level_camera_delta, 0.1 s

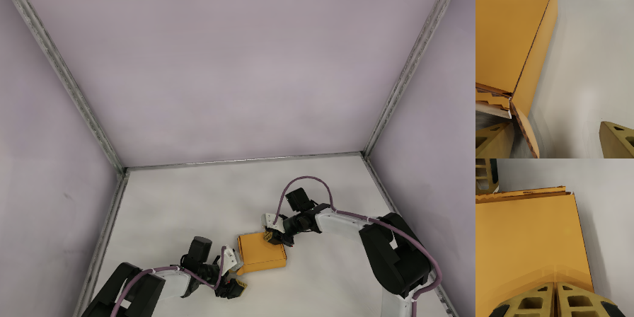R 77 831 387, -74 68 -3, -4 0 100, 0. L -17 855 263, 82 56 9, 30 -30 -91, 58. Camera 884, -2 73 68, 100 3 0

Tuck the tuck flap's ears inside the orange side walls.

R502502497498500499500 L506500499497484504501
